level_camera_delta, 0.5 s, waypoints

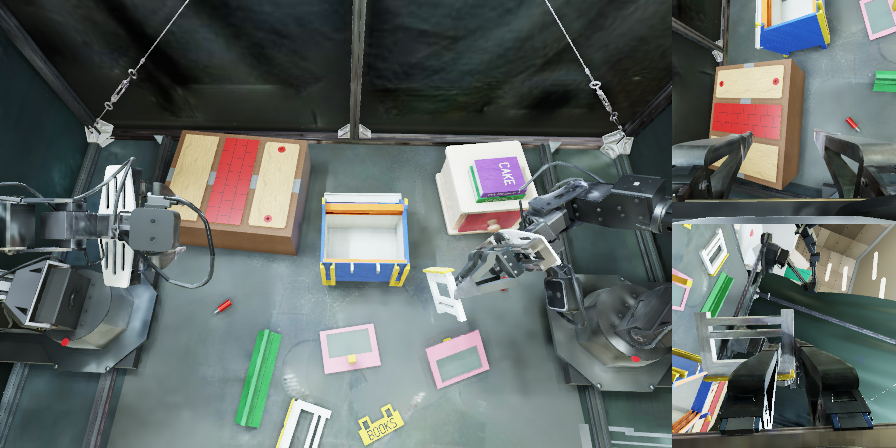R 161 550 153, -80 15 -58, 8 -93 -35, 11. L -244 552 253, 43 83 36, -2 41 -91, 59. Camera 792, -1 91 42, 100 1 0

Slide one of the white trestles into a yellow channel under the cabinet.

R454513546458537496489 L500500500500500500500
